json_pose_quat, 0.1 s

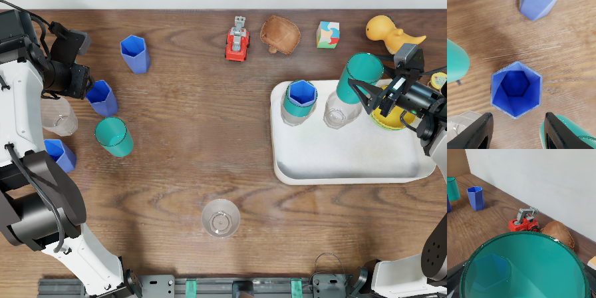R 428 -243 236, 65 74 -20, 75 -66 -3, 73. L 442 354 169, 39 -17 -91, -30 -95 5, 37. Camera 35 51 906, 32 -1 -95, -1 -100 1
{"right": {"position": [0.428, -0.243, 0.236], "rotation": [0.269, -0.708, -0.311, -0.574], "gripper": 0.073}, "left": {"position": [0.442, 0.354, 0.169], "rotation": [0.059, 0.966, -0.142, 0.209], "gripper": 0.037}}

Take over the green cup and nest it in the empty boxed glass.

{"right": {"position": [0.424, -0.249, 0.219], "rotation": [0.274, -0.700, -0.319, -0.577], "gripper": 0.060}, "left": {"position": [0.453, 0.379, 0.148], "rotation": [0.044, 0.970, -0.128, 0.203], "gripper": 0.038}}
